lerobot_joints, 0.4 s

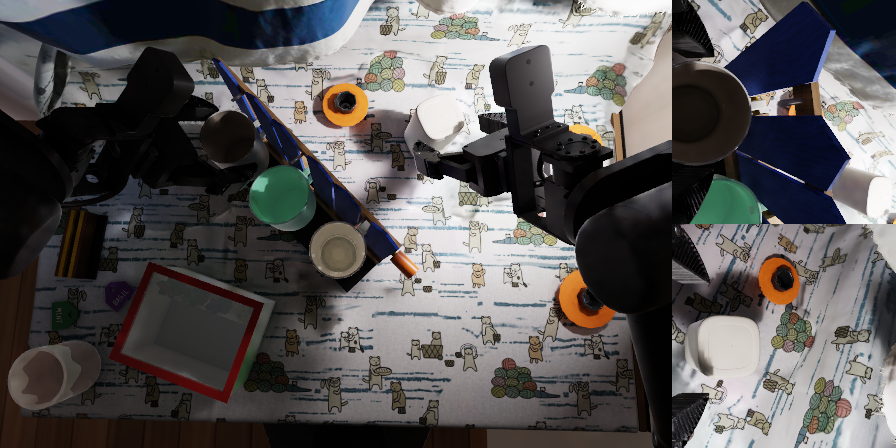R joints 11 -18 14 -130 -14 72 1, 378 -128 121, 54 26 -80, 41 -91 -2, 93. L joints 8 48 -19 -123 15 49 -28, 362 183 122, 36 -48 -80, -81 -59 -1, 94. Camera 157 24 691, 15 2 -99, 2 -100 -1
{"right_j1.pos": 10.6, "right_j2.pos": -17.7, "right_j3.pos": 14.2, "right_j4.pos": -129.5, "right_j5.pos": -14.3, "right_j6.pos": 72.0, "right_j7.pos": 0.7, "right_grip.pos": 88, "left_j1.pos": 7.6, "left_j2.pos": 48.1, "left_j3.pos": -19.0, "left_j4.pos": -122.6, "left_j5.pos": 14.9, "left_j6.pos": 48.8, "left_j7.pos": -27.8, "left_grip.pos": 90}

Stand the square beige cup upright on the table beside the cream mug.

{"right_j1.pos": 6.2, "right_j2.pos": -18.9, "right_j3.pos": 15.5, "right_j4.pos": -126.4, "right_j5.pos": -17.6, "right_j6.pos": 73.7, "right_j7.pos": -1.5, "right_grip.pos": 87, "left_j1.pos": 7.6, "left_j2.pos": 48.1, "left_j3.pos": -19.0, "left_j4.pos": -122.6, "left_j5.pos": 14.9, "left_j6.pos": 48.8, "left_j7.pos": -27.8, "left_grip.pos": 90}
